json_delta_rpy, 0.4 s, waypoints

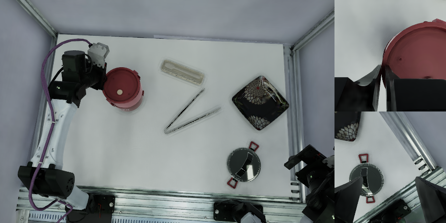R 200 -449 255, 51 -37 -78, -58 -81 1, 89. L 491 259 191, 60 -24 -76, -34 -94 3, 9. Camera 197 -1 1009, 21 1 -98, 6 -100 0

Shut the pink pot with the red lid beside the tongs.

{"right": {"position": {"x": -0.1, "y": 0.0, "z": 0.1}, "grip": 1.00}, "left": {"position": {"x": 0.5, "y": -0.4, "z": -9.5}, "rotation": {"roll": -0.1, "pitch": -0.7, "yaw": 0.0}, "grip": 0.00}}
